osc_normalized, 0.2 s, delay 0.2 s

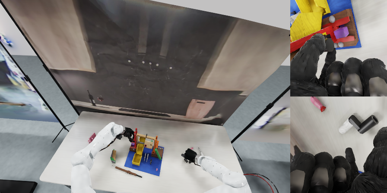R 424 -398 68, -1 1 -100, -82 -57 0, 53, tips -17 -108 188, -18 -178 187, -4 -125 121, 9 -127 110, 20 -126 101. L 521 90 132, -55 -60 -58, 79 -15 -60, 15, tips 9 124 183, 0 161 181, 1 125 124, 13 124 111, 23 124 101. Camera -57 -39 1274, 71 3 -71, 5 -100 1

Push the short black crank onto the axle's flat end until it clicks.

[0.003, -0.004, -0.006, 0.005, 0.008, -0.006, -0.09, 0.000, 0.000, 0.000, 0.000, 0.000, 0.000, 0.000, 0.000, 0.000, 0.000, 0.000, 0.000, 0.000, 0.000, 0.000, 0.000, 0.000, 0.000, 0.000, 0.000, 0.000, 1.00, 0.000, 0.000, 0.000, 0.000, 0.000, 0.000, 0.000, 0.000, 0.000, 0.000, 0.000, 0.000, 0.000, 0.000, 0.000]
